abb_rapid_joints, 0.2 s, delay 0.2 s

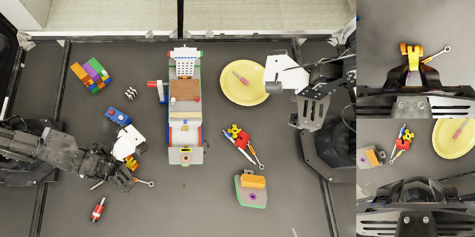R joints -17 -26 38 -1 79 -1, 66 -271 183, 0 1 -100, 96 -29 -1, 63. L joints -14 3 46 3 34 -61, -64 176 18, 0 -13 -99, -71 -70 9, 20. Camera -119 9 684, 32 0 -95, -1 -100 -1
T_ROB_R: MoveAbsJ [-17.0,-26.1,38.2,-0.6,79.1,-0.7], vmax, fine, tool0;
T_ROB_R: g_MoveTo 62.7;
T_ROB_L: MoveAbsJ [-14.2,3.5,45.7,3.4,34.4,-61.2], vmax, fine, tool0;
T_ROB_L: g_MoveTo 20.1;

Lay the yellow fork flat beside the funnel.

T_ROB_R: g_MoveTo 63.0;
T_ROB_L: MoveAbsJ [-19.3,6.5,36.8,-6.5,45.5,-58.1], vmax, fine, tool0;
T_ROB_L: g_MoveTo 0.0;
